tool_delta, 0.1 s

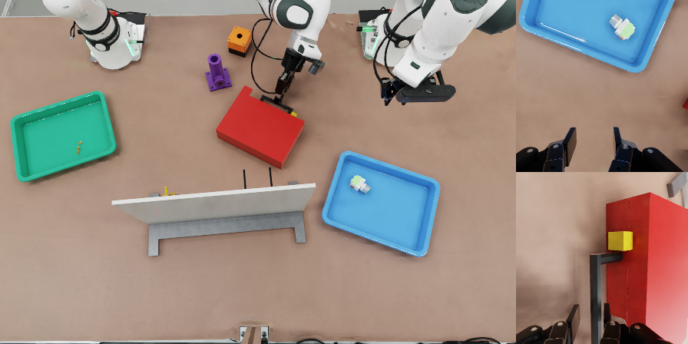R 58 1013 632, -35 71 -61, -32 -70 -63, 30. L 373 797 490, 0 100 0, -100 0 0, 45. Camera 1043, -1 94 33, 100 1 0

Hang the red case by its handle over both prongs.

R504505511499501502501 L501500500500500500499
